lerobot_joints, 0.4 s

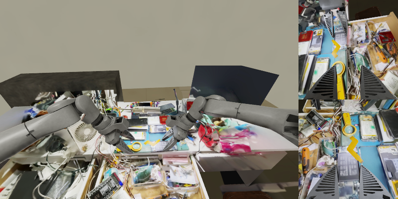R joints 13 -48 -83 -89 26 -26 53, 519 -62 38, 0 50 -87, 100 0 0, 65. L joints 25 64 35 -122 -8 37 -65, 460 128 110, 13 -48 -87, -99 0 -15, 70. Base. Camera 50 25 666, 84 1 -54, 0 -100 -1
{"right_j1.pos": 12.7, "right_j2.pos": -48.0, "right_j3.pos": -83.3, "right_j4.pos": -89.1, "right_j5.pos": 26.1, "right_j6.pos": -26.4, "right_j7.pos": 53.3, "right_grip.pos": 54, "left_j1.pos": 24.8, "left_j2.pos": 64.2, "left_j3.pos": 35.0, "left_j4.pos": -121.7, "left_j5.pos": -7.8, "left_j6.pos": 36.7, "left_j7.pos": -65.4, "left_grip.pos": 59, "forward.pos": 0.0, "left.pos": 0.0, "turn_left.pos": 0.0}

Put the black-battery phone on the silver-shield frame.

{"right_j1.pos": 14.0, "right_j2.pos": -48.3, "right_j3.pos": -82.7, "right_j4.pos": -89.8, "right_j5.pos": 26.7, "right_j6.pos": -27.3, "right_j7.pos": 54.3, "right_grip.pos": 47, "left_j1.pos": 24.8, "left_j2.pos": 64.2, "left_j3.pos": 35.0, "left_j4.pos": -121.7, "left_j5.pos": -7.8, "left_j6.pos": 36.7, "left_j7.pos": -65.4, "left_grip.pos": 58, "forward.pos": 0.0, "left.pos": 0.0, "turn_left.pos": 0.0}
